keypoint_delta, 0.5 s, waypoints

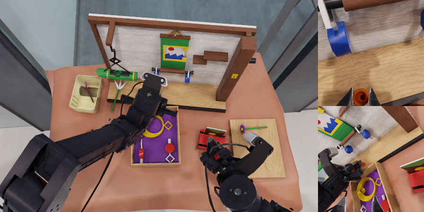R 126 614 142, -20 49 85, 68 69 -24, 28. L -16 761 334, 24 65 72, 94 1 -33, 16. Camera 813, -1 93 37, 100 1 0

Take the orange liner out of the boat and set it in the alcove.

R500500500497497501503503499 L500506500486501504516502494
